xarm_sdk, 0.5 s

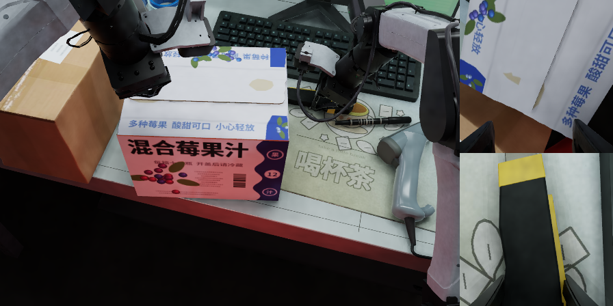R 474 -221 16, 15 42 -90, 94 -34 0, 39. L 328 80 273, 34 -9 -94, -91 -27 -31, 56. Camera -121 -6 751, 54 -3 -84, -6 -100 0
right.set_servo_cartesian([474.5, -220.6, 16.1, 179.7, -26.3, 70.2])
right.set_gripper_position(337)
left.set_servo_cartesian([327.6, 79.9, 272.5, -161.7, -9.9, -77.0])
left.set_gripper_position(483)

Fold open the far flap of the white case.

right.set_servo_cartesian([473.9, -217.6, 12.0, 180.7, -27.1, 70.3])
right.set_gripper_position(0)
left.set_servo_cartesian([342.7, 25.9, 232.9, -164.3, -1.1, -95.3])
left.set_gripper_position(469)
